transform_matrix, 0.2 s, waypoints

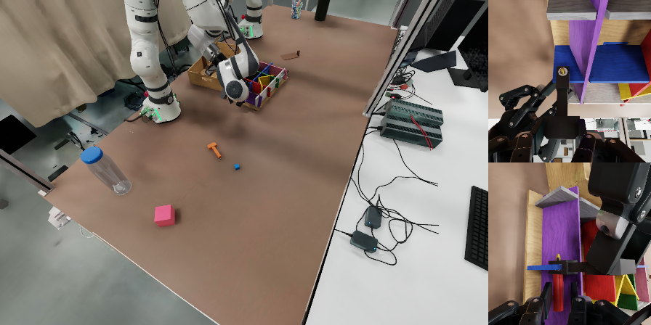R 344 -255 77, -27 72 -64, 6 68 73, 26. L 306 -245 144, 82 -5 -57, 7 100 1, 44. Camera 852 -1152 858, -30 50 -81, 88 48 -2
right matrix: -0.962 0.058 -0.268 0.344 -0.159 0.678 0.717 -0.255 0.223 0.732 -0.643 0.077; gripper: 0.026
left matrix: -0.571 0.069 0.818 0.306 0.044 0.998 -0.053 -0.245 -0.820 0.006 -0.573 0.144; gripper: 0.044

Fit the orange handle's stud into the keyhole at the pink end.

right matrix: -0.960 0.066 -0.271 0.353 -0.154 0.683 0.714 -0.280 0.233 0.727 -0.645 0.094; gripper: 0.027
left matrix: -0.578 0.072 0.813 0.304 0.046 0.997 -0.055 -0.246 -0.815 0.005 -0.580 0.144; gripper: 0.004
